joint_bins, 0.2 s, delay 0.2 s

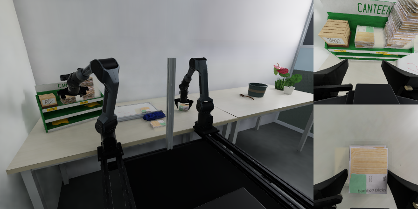R joints -4 109 -49 -33 21 63, 350 -366 20, 26 -22 -94, -63 -77 0, 92. L joints 37 74 -44 -44 23 50, 315 462 222, 71 24 -66, 32 -95 0, 87. Camera -714 328 519, 86 -36 -36, -38 -93 1

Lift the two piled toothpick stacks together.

128 128 128 130 128 126 187 128 128 128 128 128 128 224
